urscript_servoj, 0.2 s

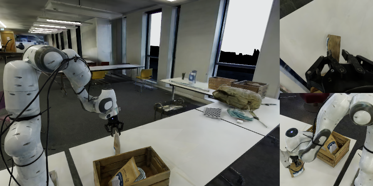R joints -5 5 20 -143 -16 154 144, 481 124 132, 13 -6 -99, 89 -42 14, 42. Camera 72 -742 724, 55 79 -28, 83 -56 3
servoj([-0.0925, 0.0943, 0.3533, -2.5032, -0.2736, 2.6811, 2.5133])
rq_move(133)

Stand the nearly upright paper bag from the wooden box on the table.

rq_move(123)
